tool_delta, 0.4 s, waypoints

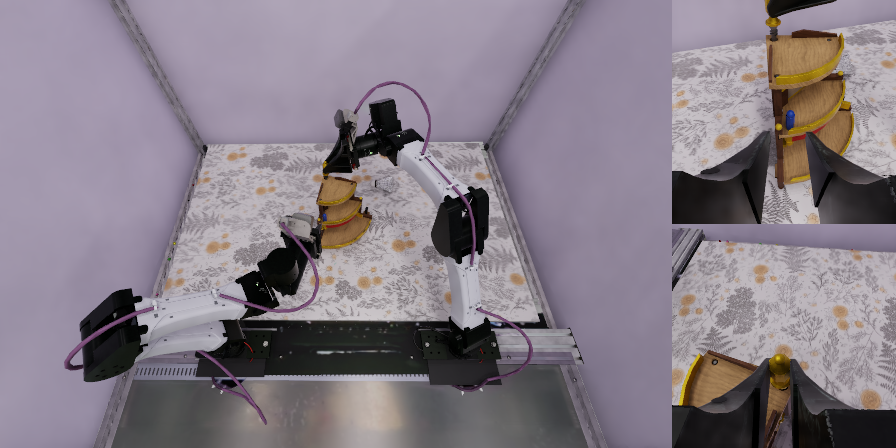R -38 608 551, -97 18 -13, -13 3 99, 16. L -71 646 381, 27 3 96, 96 -1 -27, 29. Camera 858, -2 86 51, 100 2 0

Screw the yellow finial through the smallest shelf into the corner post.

R496500501500500497484 L500500500500500500501
